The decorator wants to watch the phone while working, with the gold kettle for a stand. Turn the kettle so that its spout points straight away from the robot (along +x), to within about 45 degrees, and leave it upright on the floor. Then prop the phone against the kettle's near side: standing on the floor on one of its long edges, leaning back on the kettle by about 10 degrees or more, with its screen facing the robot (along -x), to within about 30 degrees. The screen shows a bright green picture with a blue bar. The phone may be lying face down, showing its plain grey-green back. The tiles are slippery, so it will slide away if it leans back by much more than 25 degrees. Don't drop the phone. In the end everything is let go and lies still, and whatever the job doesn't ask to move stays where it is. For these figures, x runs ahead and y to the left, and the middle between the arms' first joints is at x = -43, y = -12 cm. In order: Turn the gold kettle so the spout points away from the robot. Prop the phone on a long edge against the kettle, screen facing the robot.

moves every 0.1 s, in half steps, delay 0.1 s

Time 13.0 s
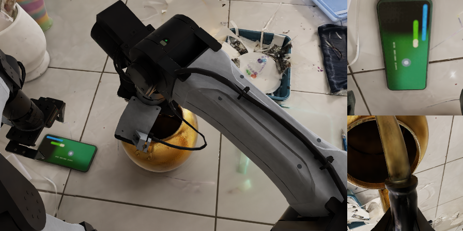C562 R485614322486592537407474528022 L419650317500600498528502596098

R492496501501500506527 L500550498
R485488505503500510516 L500570498
R485486505503500510507 L503554494
R488476497505500511500 L503556492
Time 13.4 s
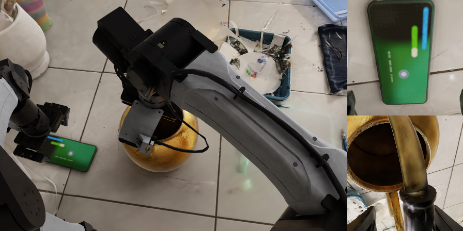C562 R486616322489593536407478529054 L419659317500600499528501596098

R493468493507500511500 L500562500500498500500
R497468494507500509500 L500554496
R500448482513500513500 L503548492
R503426470519502516500 L500540498
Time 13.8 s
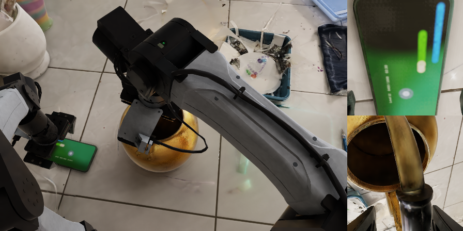C562 R486616322489593536408477530054 L419669317500600498528502596098

R507414465520504520505 L500536498
R509416465518508520505 L503532494
R506438475504518522500 L500520498
R500454480494524525500 L500514498
